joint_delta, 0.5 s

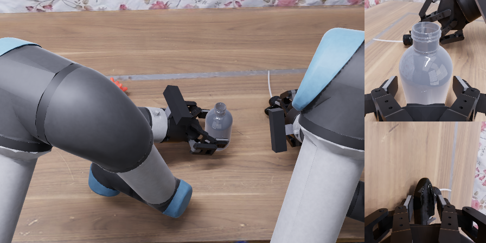R joints -204 -55 134 -214 -64 -113, 599 -256 44, 76 14 -63, 62 10 78, 35. L joints -211 -45 117 -217 -126 23, 545 -92 60, 26 -85 -47, -96 -29 0, 77. Camera -142 17 992, 61 -3 -80, -4 -100 0

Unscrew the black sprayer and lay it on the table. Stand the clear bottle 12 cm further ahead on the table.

R537385455829396464525 L519472528508484514508
